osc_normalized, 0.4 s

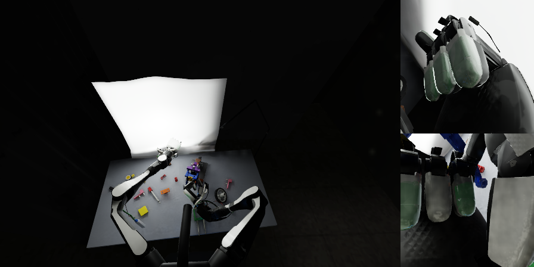R 392 -37 160, 78 -21 -58, -29 -96 -3, 5, tips 44 85 61, 47 57 69, 19 76 -1, 32 72 -13, 47 73 -29. L 618 126 160, 19 -16 -97, 93 -29 23, 39, tips 14 -103 67, 19 -41 74, 9 -76 -4, 27 -74 -14, 44 -77 -30. Camera -43 -41 1200, 63 -2 -78, -2 -100 1

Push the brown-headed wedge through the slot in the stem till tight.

[0.000, 0.000, 0.000, 0.000, 0.000, 0.000, 1.00, 0.000, 0.000, 0.000, 0.000, 0.000, 0.000, 0.000, 0.000, 0.000, 0.000, 0.000, 0.000, 0.000, 0.000, 0.000, -0.086, 0.226, -0.365, 0.073, 0.266, 0.606, 0.24, 0.000, 0.000, 0.000, 0.000, 0.000, 0.000, 0.000, 0.000, 0.000, 0.000, 0.000, 0.000, 0.000, 0.000, 0.000]
